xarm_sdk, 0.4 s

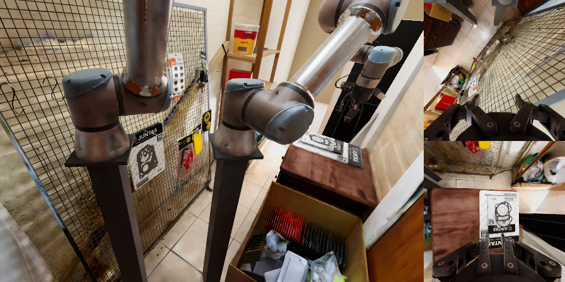R 165 -837 213, 12 -12 -99, 72 -68 17, 32. L 377 153 618, 51 3 -86, -1 100 3, 87. Camera -564 4 563, 83 -20 -53, -18 -98 9
right.set_servo_cartesian([164.6, -836.7, 212.9, 170.3, 0.1, 46.7])
right.set_gripper_position(308)
left.set_servo_cartesian([376.9, 152.9, 617.6, 178.0, 30.4, 179.6])
left.set_gripper_position(848)

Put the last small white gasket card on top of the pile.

right.set_servo_cartesian([164.5, -837.6, 216.1, 170.2, 0.3, 46.6])
right.set_gripper_position(314)
left.set_gripper_position(850)
